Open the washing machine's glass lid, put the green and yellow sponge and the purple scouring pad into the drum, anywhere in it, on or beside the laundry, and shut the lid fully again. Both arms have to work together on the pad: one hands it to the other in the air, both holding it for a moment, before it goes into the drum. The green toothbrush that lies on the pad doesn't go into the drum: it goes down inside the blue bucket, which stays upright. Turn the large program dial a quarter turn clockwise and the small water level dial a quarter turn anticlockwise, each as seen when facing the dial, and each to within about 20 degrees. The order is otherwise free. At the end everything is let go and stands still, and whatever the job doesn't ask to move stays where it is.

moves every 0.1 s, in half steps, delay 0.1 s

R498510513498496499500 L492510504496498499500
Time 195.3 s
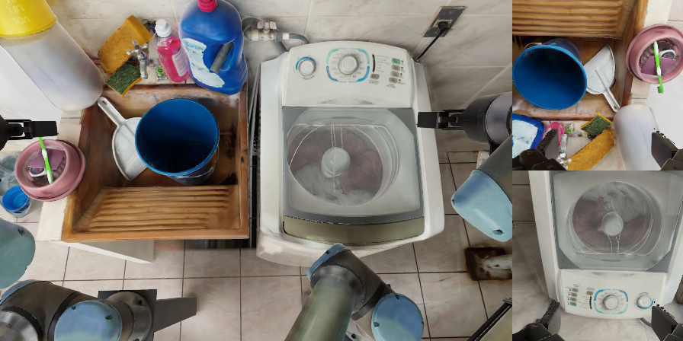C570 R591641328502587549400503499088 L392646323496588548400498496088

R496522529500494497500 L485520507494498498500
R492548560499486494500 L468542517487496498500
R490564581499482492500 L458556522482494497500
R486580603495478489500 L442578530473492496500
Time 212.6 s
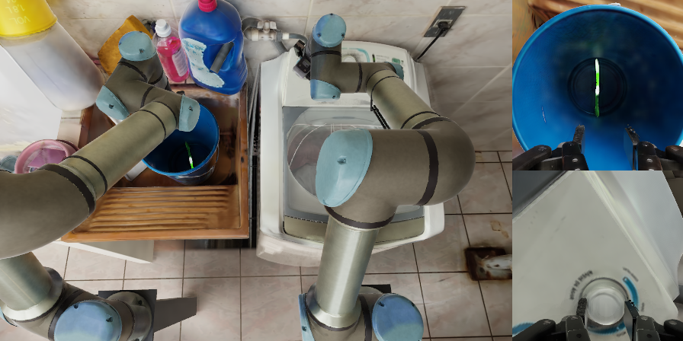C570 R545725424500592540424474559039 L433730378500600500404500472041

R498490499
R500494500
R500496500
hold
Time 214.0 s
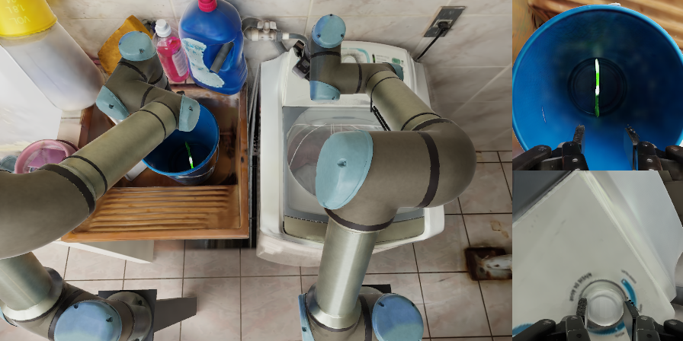C570 R544725424500591541424473559039 L433730378500600500404500472041

R498508499
R498508499
R498508499
R498508499
R497508498
R497508498
R497508498
R497508498
R497508498
R497508498
R497508498
R497508498
R497508498
R497508498
R497508498
R498506496500500500510
R498504496500500500510
R497506498500500500510
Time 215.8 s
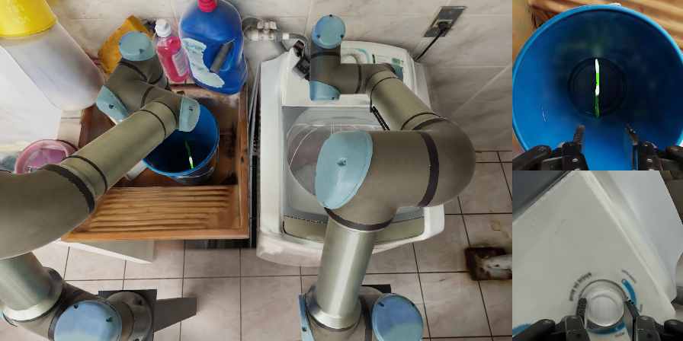C570 R544725423500591541424473559048 L433730378500600500404500472041

R497506500
R497506500
R499506502
R498504499
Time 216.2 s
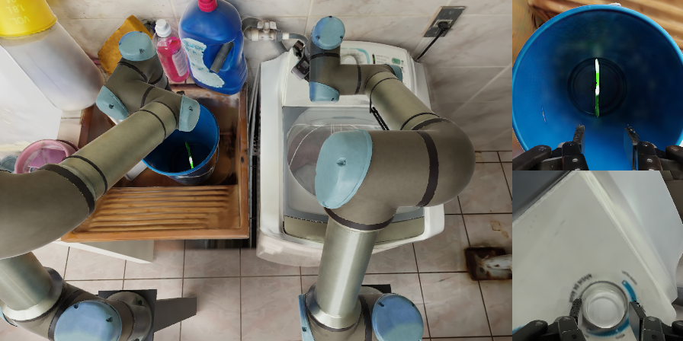C570 R544726424500591541424473559049 L433730378500600500404500472041

R498504499
R498504499
R498504499
R498504499
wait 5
R500504500
R501506498
R501504498500500500490
R501502498500500500490
R502500501500500500490
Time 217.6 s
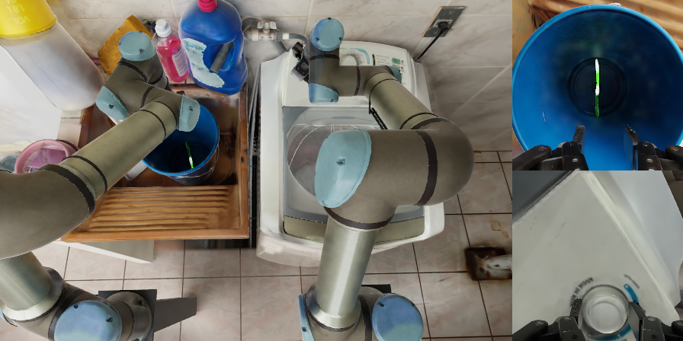C570 R543727423500591541424473559041 L433730378500600500404500472041

hold
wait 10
R503500500499488494500
R503500500500476490500
R503500500499458480500
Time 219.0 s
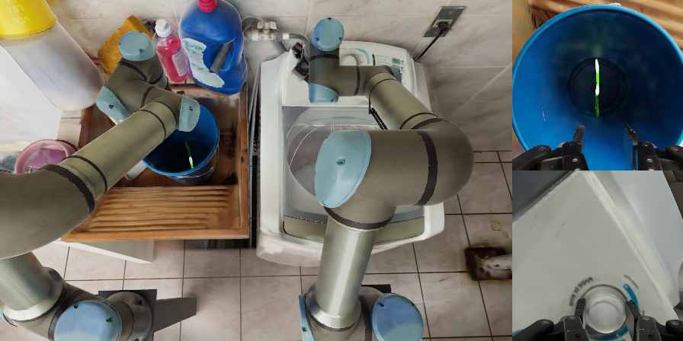C570 R543727423500591541419475554041 L433730378500600500404500472041

R503500500499450477500
R503500500499436470500
R503502500500430468500
R503502500500422466500
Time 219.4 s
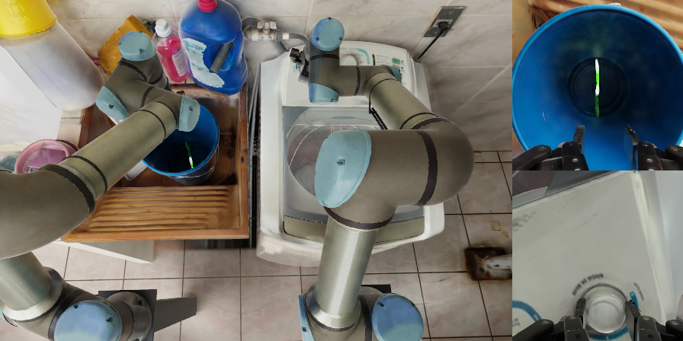C570 R544726424500591541402491520041 L433730378500600500404500472041

R503502500501420464500
R503502500498420464500
R502502497500422466500
R502502497497430469500
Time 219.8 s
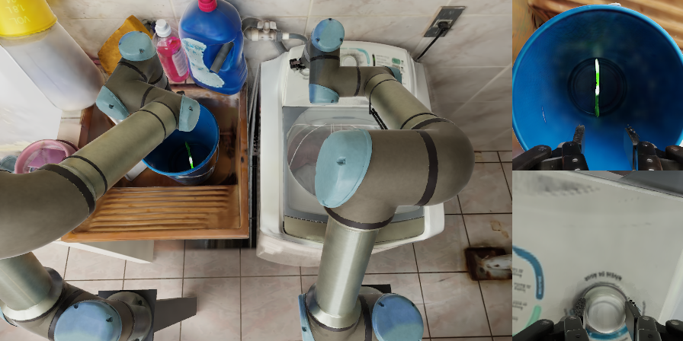C570 R544726424500591541406513469041 L433730378500600500404500472041

R502502497500436473500
R502502497498452479500
R501502498500460483500
R501502498500480490500
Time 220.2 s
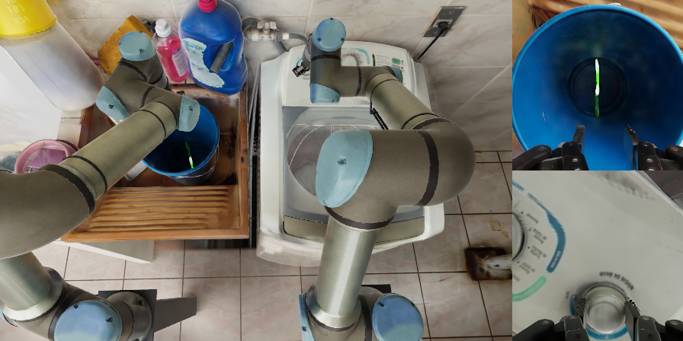C570 R544726424499591541423526442040 L433730378500600500404500472041

R501502498498492496500
R501504498
R501504498
R501504498
